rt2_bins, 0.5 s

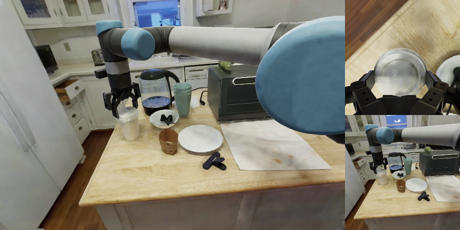R 864 264 131, 7 2 -100, 18 -98 0, 80. Camera 319 460 405, 69 -53 -49, -64 -76 -7

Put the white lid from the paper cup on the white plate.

0 117 118 138 128 128 128 16
